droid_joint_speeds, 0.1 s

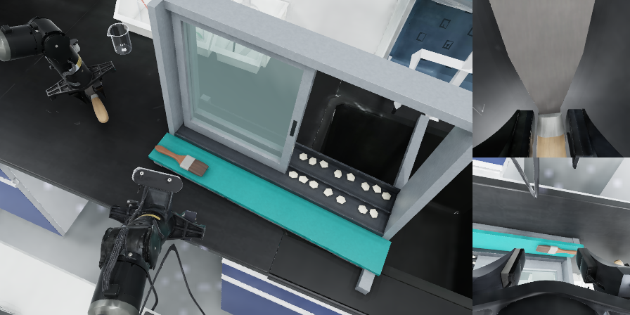R joints 20 49 -28 -5 40 13, 203 -225 141, 56 16 -81, -22 97 4, 59. L joints -24 124 -99 1 59 -73, 436 114 65, 20 -5 -98, 73 -65 18, 19. Camera -34 -440 817, 51 18 -84, 39 -92 4

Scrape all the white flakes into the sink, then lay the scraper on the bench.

[1.43, 0.45, -0.16, -1.48, 0.17, 1.80, 0.39, -0.43, -0.36, 0.38, -0.23, -0.21, 0.04, 1.00]
